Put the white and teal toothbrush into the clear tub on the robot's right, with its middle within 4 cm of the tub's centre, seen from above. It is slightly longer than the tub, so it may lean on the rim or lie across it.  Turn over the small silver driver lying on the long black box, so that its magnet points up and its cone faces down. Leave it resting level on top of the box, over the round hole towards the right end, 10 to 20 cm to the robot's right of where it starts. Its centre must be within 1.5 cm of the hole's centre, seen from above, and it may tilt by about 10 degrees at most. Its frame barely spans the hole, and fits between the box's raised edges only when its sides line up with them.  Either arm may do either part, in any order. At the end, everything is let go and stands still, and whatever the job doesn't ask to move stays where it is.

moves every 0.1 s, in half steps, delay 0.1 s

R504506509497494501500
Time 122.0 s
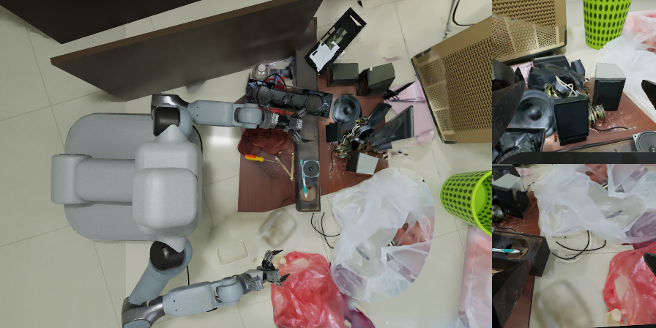C592 R555913139579558521526499404102e408867104 L586912276595527486485500401102e425907295

R509514518494490504500
R515526537489480508492e565446434
R521538551486472511492e596424417
R524544555483468511488
R522548554483468511492
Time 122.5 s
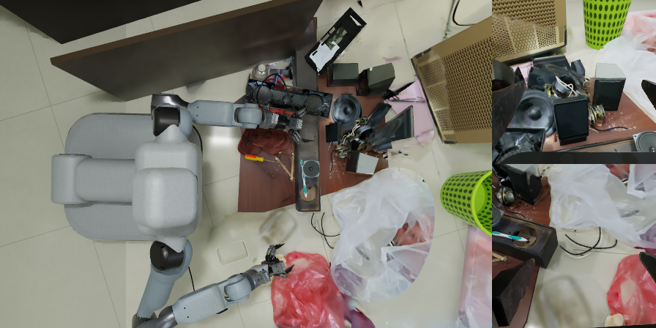C592 R559918147572563528542493409095e421858094 L586912276595527486485500401102e425907295

R516528535489478508495e587444461
R516530535489478508492e585460474
R522538545484472510493
R516528535489480508495
R525520540490482506493
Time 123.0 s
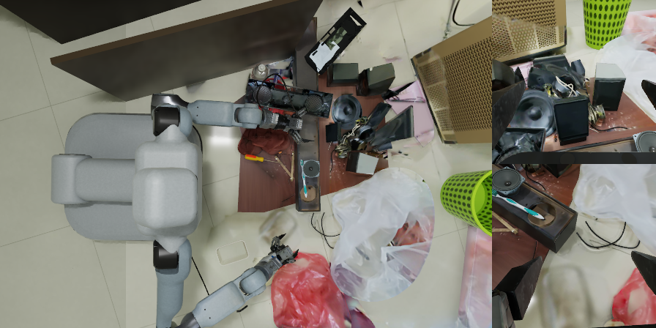C592 R563928158559573535562487423084e442853087 L586912276595527486485500401102e425907295

R526534547485474508494e575540516
R521522542492480507495e563518509
R521524533489480508492
R525534544487472509493
R519524541492480507495
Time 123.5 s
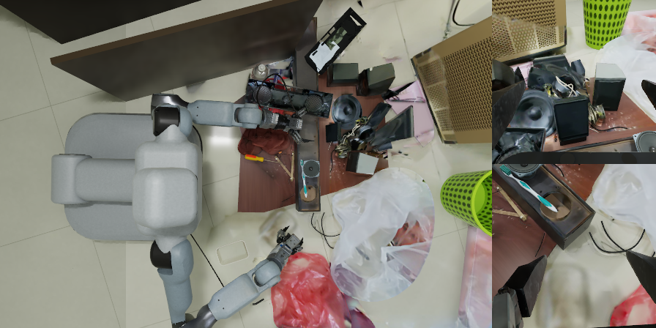C592 R568936170544581538579485441073e459860091 L586912276595527486485500401102e425907295

R523524534490480506493e580480510
R524536541484472510494
R520526535487480507495
R522524536488480505492
R522536540484474510493
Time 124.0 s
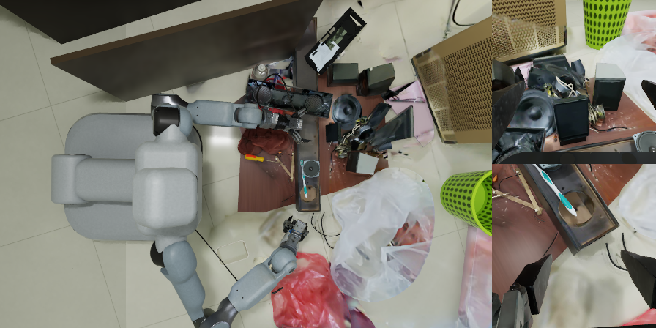C592 R572942178533587537589485456066e477860096 L586912276595527486485500401102e425907295

R518526540489480508495
R523524534490480506493
R524536537487474509493
R518526539489480508495
R521528533487480507492
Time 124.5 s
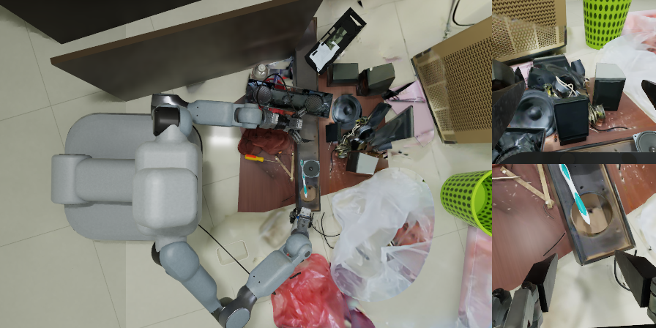C592 R576950190518593533597489479055e496861107 L586912276595527486485500401102e425907295

R526536538485474508494
R519526537490480506495
R519522525490484506493e555484551
R519526521487482507493e555482555
R517524533488480505495
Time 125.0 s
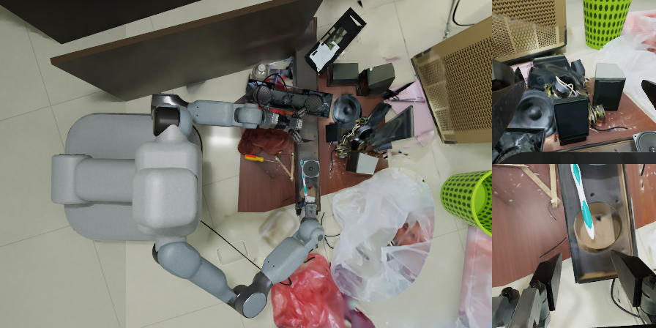C592 R580956197507596526600493496046e509860119 L586912276595527486485500401102e425907295

R515518519491488504500
R512516511493490505495
R512514511494490504495
R510512512495492502500
R507510508495494502500
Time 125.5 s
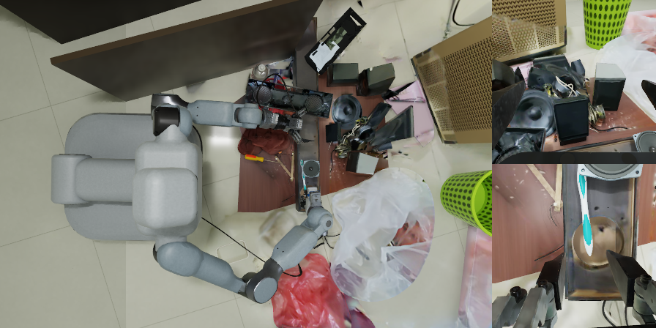C592 R583960203501598521600497508040e518858131 L586912276595527486485500401102e425907295

R507510508496494503500
R506508510496494503500
R507508508496494503500
R505506507
R504504502
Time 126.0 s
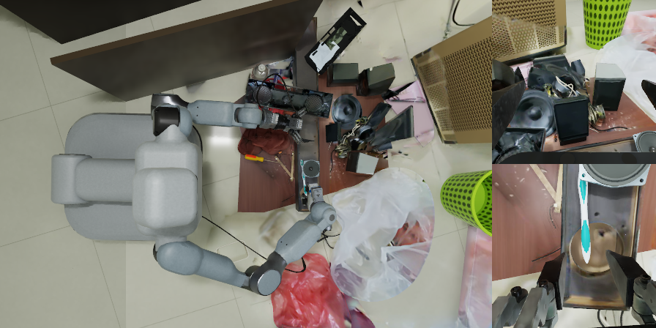C592 R584962206498598518599500514039e521858137 L586912276595527486485500401102e425907295

hold
hold
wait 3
R499528506
R498552513
R492554512497500501500
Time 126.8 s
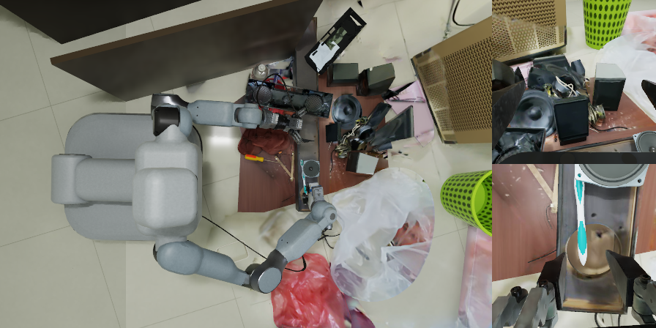C592 R585967207498598518599500514039e522860139 L586912276595527486485500401102e425907295

R495544506497500501495
R499536506500500500495
R498534504
R496530503
R498524504
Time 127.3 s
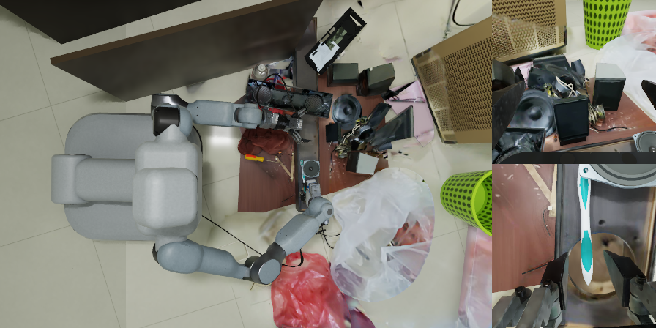C592 R584975208498598517599500514035e521864144 L586912276595527486485500401102e425907295

R498518504
R499516502
R498516504
R498518504
R498516504
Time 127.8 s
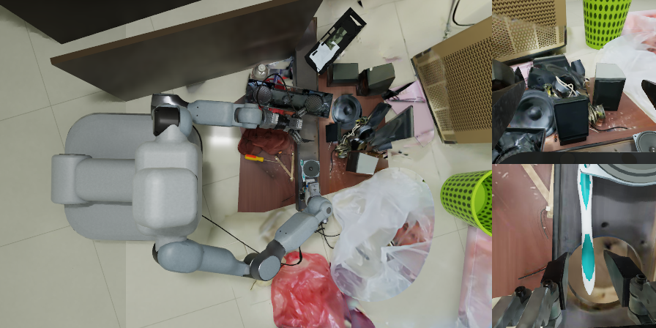C592 R584979209498598517599500514035e521866147 L586912276595527486485500401102e425907295

R499510502500500500465
R499504502500500500465
R497504501500500500475
R499502502500500500489
R499502502500500500488
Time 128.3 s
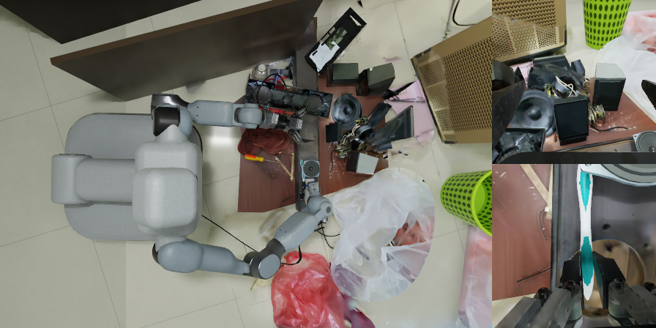C592 R584980209498598517599500514012e520866146 L586912276595527486485500401102e425907296

R499502502500500500488
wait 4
R495488479 L501506494
R490476457 L501512489501500503500
R494476432 L502518483500498504500e508496524
R498480429 L503518481500498504500e511494530
R499486436 L502520479
R479486444501510498490 L502522479500500504500
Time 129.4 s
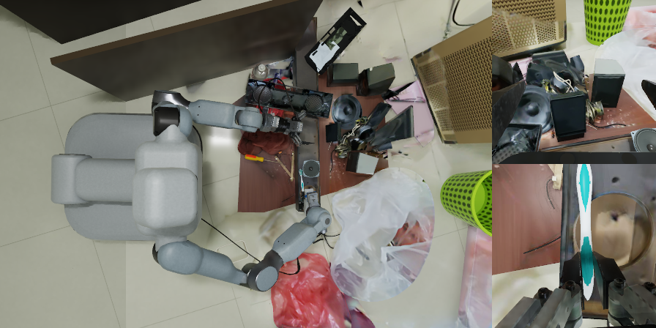C592 R583977195498599517599500514012e516864134 L587916273595530487486500401102e427907298

R460484451505518496490 L502526479501498507500
R448484456506520496490 L502526474501498507500e516500517
R441484466508522497490 L503526472499498506500e519498525
R437484474508524497490 L504530471501500507500
R437486474508522497490 L504528471501500507500
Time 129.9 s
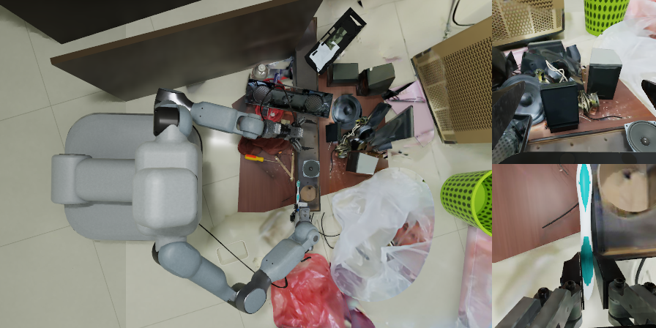C592 R571974182505598520600497494012e504863116 L587923267593535489488499401102e430907300

R438486475508522497490 L504528475502498505500
R438484473508526497490 L503528472502498505500e520500510
R439486474506524496490 L503528472499500506500e522498518
R439486474506522496490 L503526472501500507500
R438484473507524495490 L503528472501498507500
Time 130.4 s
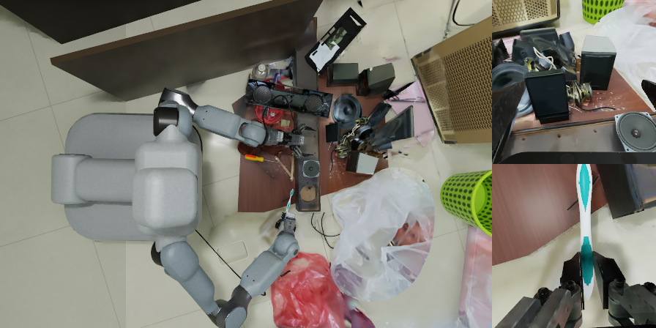C592 R558972175511597523597495475012e488862102 L588929262591540490489499401102e434908300

R439486469506524496490 L503528472e522502505
R437486470508524497490 L504528475502498505500e525500513
R438486468506526496490 L504530475503498508500
R440488467506524496490 L502526470499500506500
R439490469506522496490 L503528472499500506500e523502503
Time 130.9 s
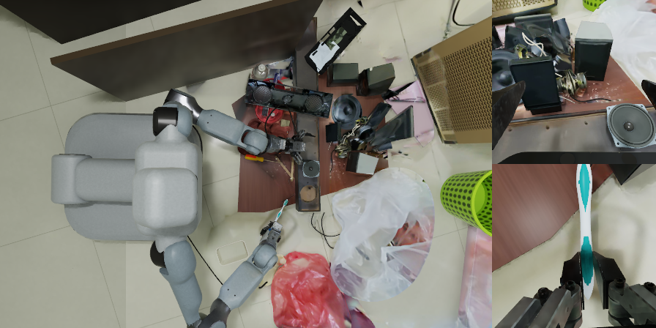C592 R542969165521595525587493451012e468856091 L588936255589545492491499400102e439909299

R439492465506524496490 L504530475501498507500e529500510
R436494463505524498490 L505526473502500505500
R438498464505522498490 L503526472502500505500
R439502460506522496490 L502528474501498507500
R437506457505524498490 L502528474501498507500e531500505
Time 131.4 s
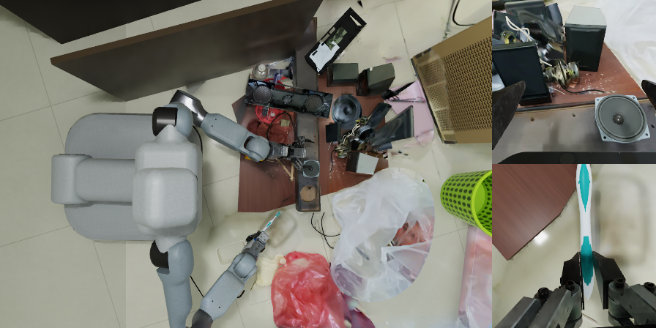C592 R529968157529592525575493435012e455847085 L589942250587550493493499400102e443910298

R456506471503514499490 L503518486e530494524
R457512474503512499490 L503516486501500503500
R456514464504518497490 L504520479500498504500
R437522448504520500490 L503526472501498507500e529500497
R456514468502512501490 L502518483e530496515
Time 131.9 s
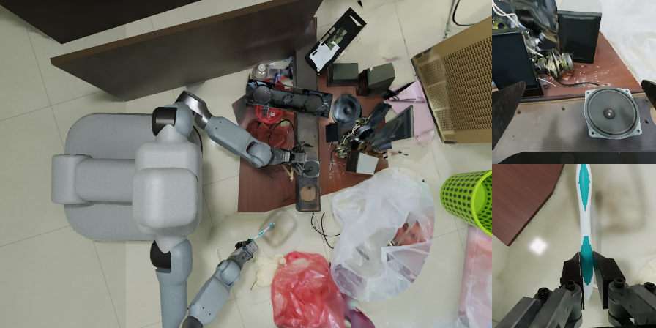C592 R517971147537590523562495422012e449837083 L589949244584555495495499400102e449910297

R457516465502514501490 L504516484
R456516462504518497490 L503522481501500503500
R438526446503520499490 L502528474501498507500
R457518465502512501490 L504516484e530496506
R458518463502512501490 L502518483500500504500e535492515
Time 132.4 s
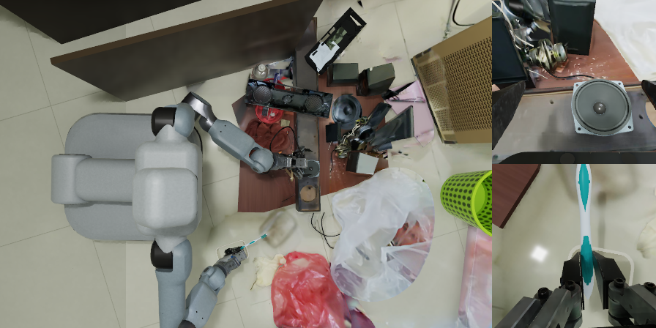C592 R507975138540589520552496415012e447832082 L589953240582557496496499400102e454910296

R461516458504518497490 L504520484503500504500
R446524448502518501490 L503522477502500505500
R458518463502512501490 L503518481e526496502
R468514470502510501490 L503514490501498503500e529492513
R473510473501510498490 L504510493
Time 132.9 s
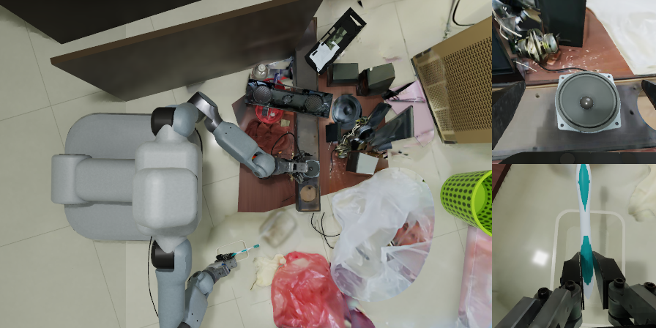C592 R498979130544588518541498409012e447831082 L590957236580560497497499400102e460909296

R475510474500510500490 L501508489
R479508480502508501490 L499508493499500502500
R485506486 L500506496e522492514
R487506486500504500490 L502506496e528490516
R488504487 L504502497502500501500
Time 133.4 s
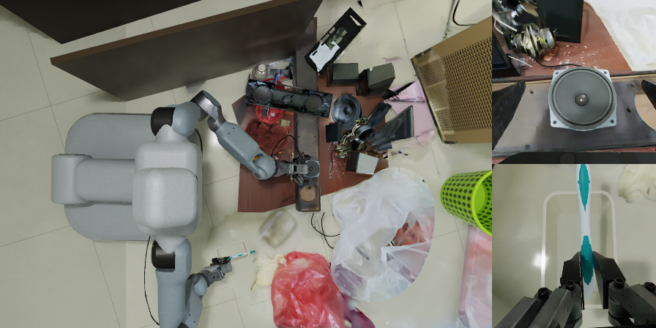C592 R493981125546588516535499406012e447831082 L590959234579561497497499400102e463908298

R489504490501504498490 L503504495
R489504490501506498490 L503504495
R488506492 L502504496e518492509
R496502495 Le516492513
hold
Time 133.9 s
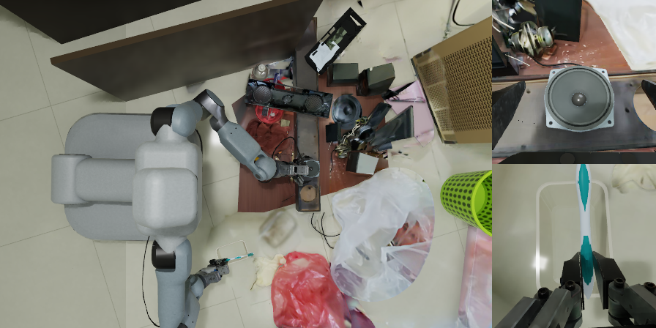C592 R491982123547587515532499405012e446832082 L590960233579562497497499400102e466907299

hold
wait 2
R504522513502502501490 L505520503
R507546526504506502490 L510538503502500501500
R509560527504504502490 L510550503
R507562513502502501490 L511548501
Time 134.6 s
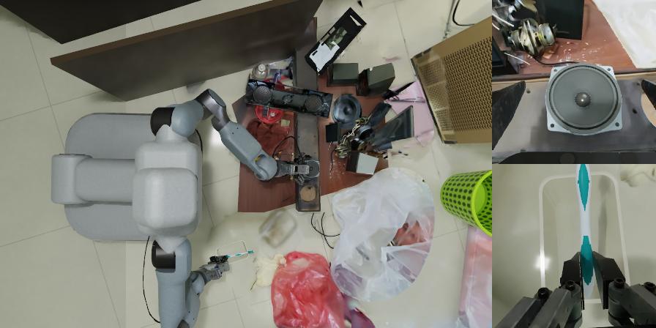C592 R491990127546587515529501404012e446838083 L592966234579561498497500400102e469907299

R507554499 L508542502
R504546497 L506534501
R503532495 L506524496e518494500
R501524498 L505518498e519494503
R503512499500500500528 L504508500502502501460
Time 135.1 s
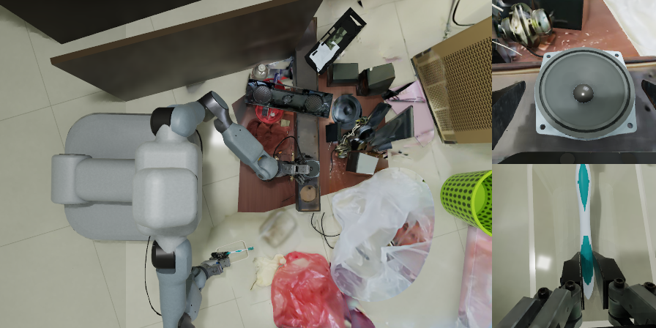C592 R491999127546588515529501404012e447848085 L594973233579562498497500400102e471906297

R502504501500500500528 L502504501502500501460
R503500499500500500524 L501500498500500500460
R502500501500500500508 L499500497500500500460
L499500497500500500460
L499500497500500500460
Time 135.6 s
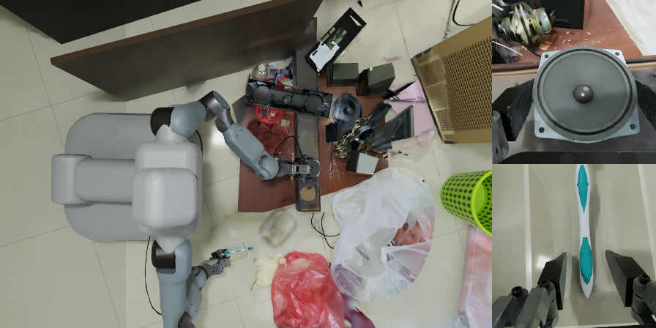C592 R492999127546588515529502404039e447848085 L594974234578562498497501400082e472906298

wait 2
R498466499504500500500 L500466496497502501490
R492434498509502500500 L501432494496502500490
R503406504517502497500 L514410476479506496490
R511396519524502497500 L519414458466510496490
R532418530526502498505 L518438464469510495490
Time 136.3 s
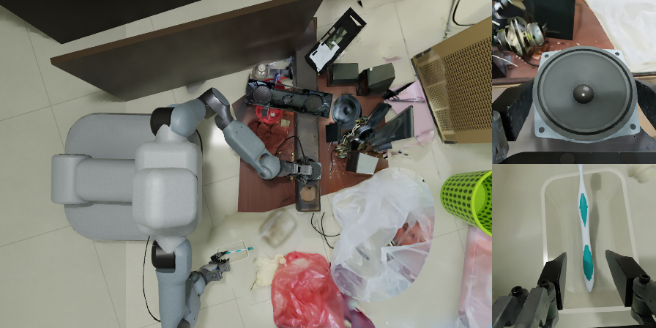C592 R492987127547586522527510404039e447838083 L594963230578562490494491401082e472905301

R549444536524502497505 L516458472473508495490
R561456543525502495500 L514470473474506498490
R541472521515500497500 L509478487485504499490
R542478519513500497505 L509478487486504497490
R550474530519502498500 L511474479479506498490
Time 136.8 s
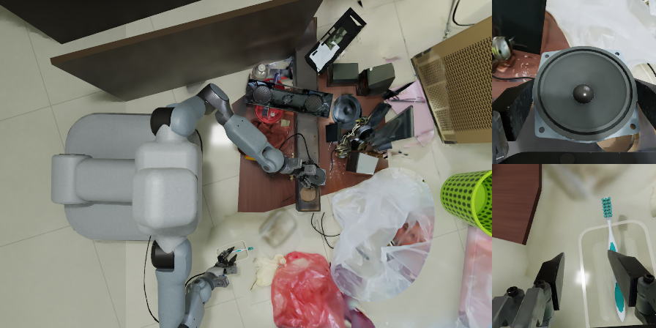C592 R501975136548579538526528408044e447830082 L597955223578557473487471405082e471904304

R566468538525502495500 L514470478474506498490
R546480524515502497500 L511480492486504497490
R544482520513502497500 L508484493486504497490
R551474533520502497500 L507478486479506498490
R565468540525502495500 L509476487476506499490
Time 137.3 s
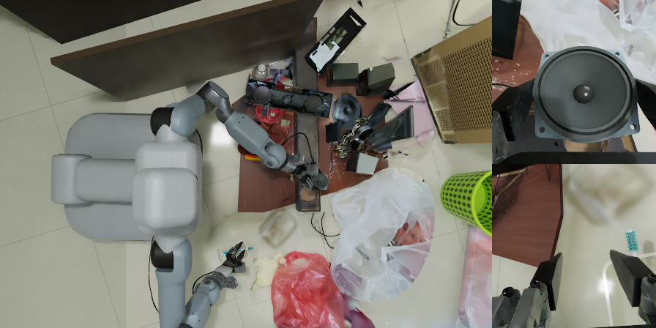C592 R512969144550571550525543413047e447833083 L599950218576550459482455412082e471904306

R543480522515502497500 L509484496485504499490
R544480520513502497507e492520503 L507484495485504499490
R549474532519502498507e494528504 L506478492479506498490
R563468539525502495505 L508476493477506497490
R541482521515502497500 L507486499485504499490
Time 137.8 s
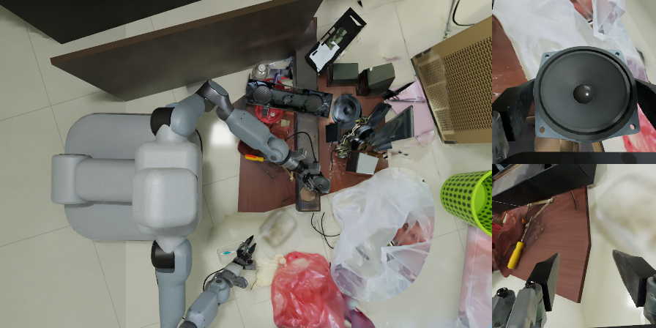C592 R525962154552558562525559424053e447840083 L600944214574539445476439424082e471903307

R544480520515502497505 L505486498485504499490
R550474530521502497505 L505480496479506498490
R564468537524502497500 L506478496477506497490
R545480521513502497500 L505488503487502500490
R545478521513502496500 L506486501485504499490
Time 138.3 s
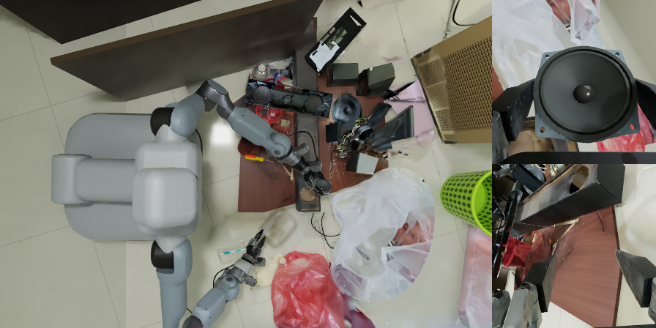C592 R536957161554547570525570433057e449848085 L600941212571530436472429436082e471903307

R550474530521502497500 L505478496479506498490
R561468538524504497500 L507480499476506499490
R544480520515502497500 L506484501485504499490
R543478522515502497507 L506484501485504499490
R553474529519502498507 L504476497479506498490
